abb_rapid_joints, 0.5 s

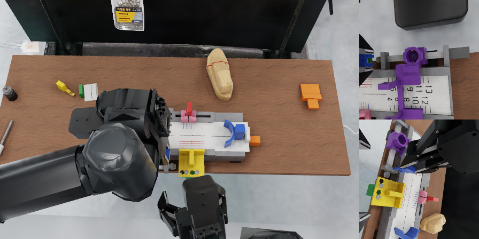R joints -24 -44 77 -128 -66 16 -65, 341 -33 187, 76 24 -61, 29 -96 -1, 85. L joints -47 22 -73 -105 146 -72 86, 412 24 200, 1 -17 -99, 100 -4 2, 19. Camera 144 -27 936, 42 2 -91, 5 -100 0
T_ROB_R: MoveAbsJ [-24.1,-43.8,76.7,-127.6,-65.8,15.5,-64.8], vmax, fine, tool0;
T_ROB_R: g_MoveTo 84.5;
T_ROB_L: MoveAbsJ [-47.4,21.7,-72.7,-104.9,146.5,-71.6,86.1], vmax, fine, tool0;
T_ROB_L: g_MoveTo 19.3;

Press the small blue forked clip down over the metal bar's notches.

T_ROB_R: g_MoveTo 85.1;
T_ROB_L: MoveAbsJ [-48.4,20.4,-74.5,-103.1,154.2,-76.1,78.8], vmax, fine, tool0;
T_ROB_L: g_MoveTo 0.0;
